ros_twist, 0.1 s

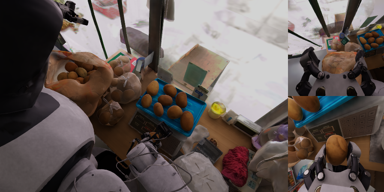R 295 -193 128, 57 21 -80, -15 -93 -35, 64. L 460 350 489, 79 -21 -57, -26 -97 1, 120. Camera 60 -326 958, 42 33 -85, 61 -79 0

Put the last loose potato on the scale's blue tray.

right_twist: {linear: {x: 0.158, y: -0.032, z: 0.137}, angular: {x: -0.23, y: 0.05, z: 0.64}}
right_gripper: {position: 0.023}
left_twist: {linear: {x: 0.000, y: 0.000, z: 0.000}, angular: {x: 0.00, y: 0.00, z: 0.00}}
left_gripper: {position: 0.120}
